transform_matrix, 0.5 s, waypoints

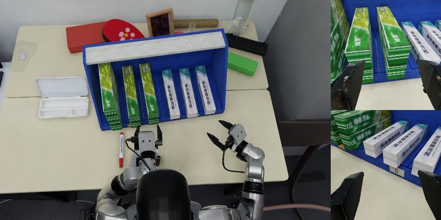R 316 -199 116, 69 69 -21, 70 -71 -3, 63. L 309 43 155, 97 1 -25, 1 -100 1, 60. Camera -12 6 1035, 40 -3 -91, -3 -100 1
right matrix: 0.169 0.701 0.693 0.316 0.128 -0.712 0.690 -0.199 0.977 -0.028 -0.210 0.116; gripper: 0.063
left matrix: 0.249 0.011 0.969 0.309 0.014 -1.000 0.008 0.043 0.968 0.011 -0.249 0.155; gripper: 0.060

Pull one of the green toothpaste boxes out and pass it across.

right matrix: 0.134 0.697 0.704 0.317 0.109 -0.717 0.689 -0.202 0.985 -0.016 -0.171 0.124; gripper: 0.062
left matrix: 0.128 0.130 0.983 0.315 0.010 -0.991 0.130 0.012 0.992 -0.007 -0.128 0.154
